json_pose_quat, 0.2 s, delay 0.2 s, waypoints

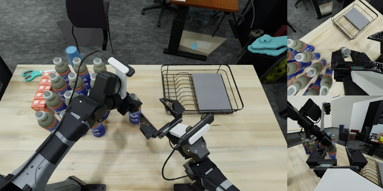R 281 -50 272, 79 60 11, 61 -79 1, 92. L 342 25 239, 50 -51 -70, -68 -73 4, 38. Camera -2 -5 848, 50 -2 -86, -1 -100 1
{"right": {"position": [0.281, -0.050, 0.272], "rotation": [0.234, -0.630, -0.219, -0.707], "gripper": 0.092}, "left": {"position": [0.342, 0.025, 0.239], "rotation": [0.159, 0.861, -0.330, 0.353], "gripper": 0.038}}

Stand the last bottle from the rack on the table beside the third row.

{"right": {"position": [0.261, -0.070, 0.238], "rotation": [0.221, -0.675, -0.227, -0.666]}, "left": {"position": [0.346, 0.068, 0.244], "rotation": [0.140, 0.860, -0.303, 0.386], "gripper": 0.000}}
